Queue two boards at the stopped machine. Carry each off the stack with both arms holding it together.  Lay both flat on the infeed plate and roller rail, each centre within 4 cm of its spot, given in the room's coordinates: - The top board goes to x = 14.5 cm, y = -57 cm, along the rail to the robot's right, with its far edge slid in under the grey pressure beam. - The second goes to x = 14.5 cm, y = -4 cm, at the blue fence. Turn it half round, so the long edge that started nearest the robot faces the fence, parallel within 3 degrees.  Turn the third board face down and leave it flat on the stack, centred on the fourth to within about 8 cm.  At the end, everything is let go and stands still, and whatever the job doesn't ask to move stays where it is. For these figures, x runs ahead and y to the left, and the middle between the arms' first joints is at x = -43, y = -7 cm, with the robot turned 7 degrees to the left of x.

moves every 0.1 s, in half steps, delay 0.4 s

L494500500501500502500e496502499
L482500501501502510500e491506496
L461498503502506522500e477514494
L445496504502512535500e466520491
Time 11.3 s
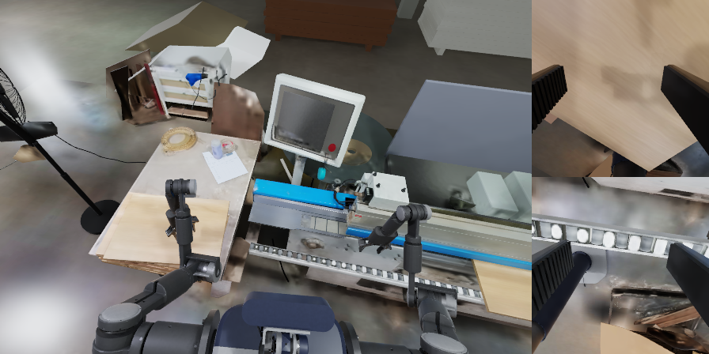C551 R628783370497600499600503491074e648751313 L418774383496600494582507558074e436749338

L428492504502516543500e454526486
L423486506502518549500e445528483
L423480508502522556500e440530480
L431474507501528560500e436532475
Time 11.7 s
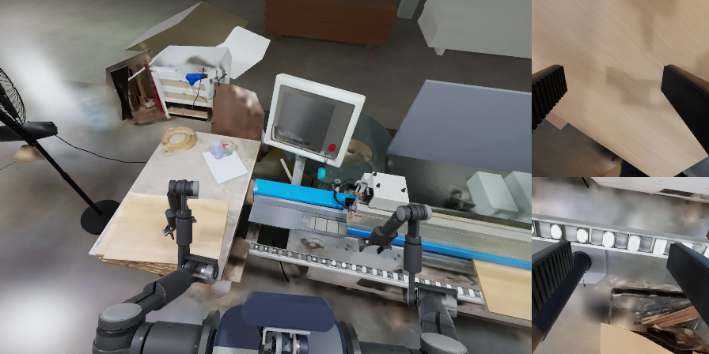C551 R629783370497600499600503491074e649751313 L412773384484599495582515555074e433751338

L443472506501530560500e435530471
L458472506499534561500e434528467
L474474505496538559500e436526466
L492478502495538556500e440522465
